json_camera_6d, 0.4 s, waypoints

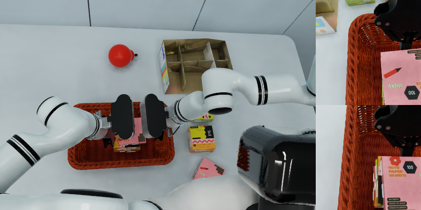R -30 72 860, -46 30 83, -10 -95 29, 0. L -126 80 841, 14 18 97, 9 98 -19, 0. Camera 928, 15 -40 -91
{"right": {"position": [-0.030, 0.072, 0.860], "rotation": [-0.880, -0.050, -0.472, -0.099, -0.953, 0.286], "gripper": 0.000}, "left": {"position": [-0.126, 0.080, 0.841], "rotation": [0.986, -0.115, -0.118, 0.091, 0.977, -0.192], "gripper": 0.000}}

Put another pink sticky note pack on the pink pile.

{"right": {"position": [0.052, 0.093, 0.854], "rotation": [-0.854, -0.247, -0.458, 0.106, -0.944, 0.311], "gripper": 0.000}, "left": {"position": [-0.025, 0.084, 0.844], "rotation": [0.970, 0.066, -0.233, -0.116, 0.971, -0.210], "gripper": 0.000}}
